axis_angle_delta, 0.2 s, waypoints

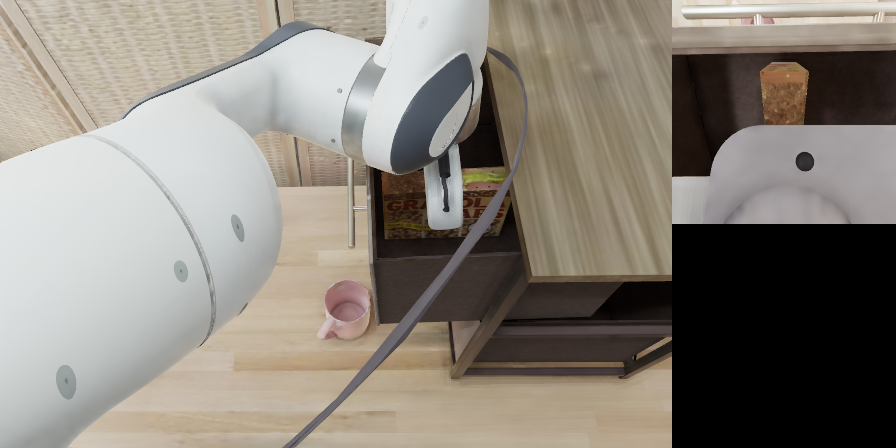R 374 -351 363, 2 -14 -99, 100 0 2, 26. Camera -1 -251 889, 51 5 -86, 2 -100 -4

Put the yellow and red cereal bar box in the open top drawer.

position: -0.2 -1.1 -0.3; rotation: -0.77 0.55 0.33 1.6; gripper: 5.0
